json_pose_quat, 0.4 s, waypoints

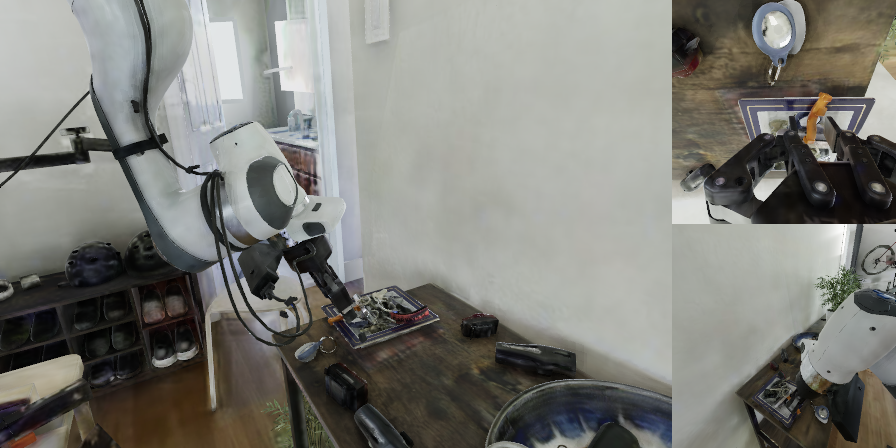R 550 159 47, 41 -5 -91, 9 100 -1, 33. Camera 296 -387 404, 39 86 -32, 90 -44 -7
{"arm": {"position": [0.550, 0.159, 0.047], "rotation": [0.210, 0.045, 0.977, -0.015], "gripper": 0.033}}

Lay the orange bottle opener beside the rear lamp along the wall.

{"arm": {"position": [0.555, 0.161, 0.041], "rotation": [0.215, 0.043, 0.976, -0.009]}}
